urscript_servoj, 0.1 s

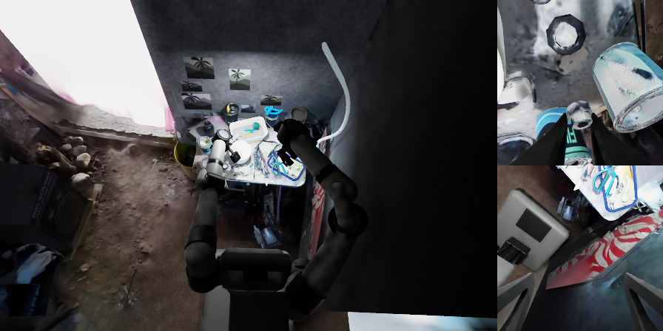R joints -123 33 -89 -79 53 82 -71, 401 -142 398, 1 1 -100, 67 -74 0, 89. L joints -63 -9 -7 -14 -95 -27 -79, 584 188 66, -6 37 -93, -81 53 26, 22. Camera -102 31 1292, 46 -1 -89, 3 -100 2
servoj([-2.1507, 0.5679, -1.5587, -1.3837, 0.9316, 1.4359, -1.2443]) # right
rq_move(2) # right
servoj([-1.0963, -0.1542, -0.1242, -0.2434, -1.6539, -0.4647, -1.3792]) # left
rq_move(193) # left

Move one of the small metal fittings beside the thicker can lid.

servoj([-1.0853, -0.1422, -0.1435, -0.2701, -1.6357, -0.4712, -1.3856]) # left
rq_move(234) # left
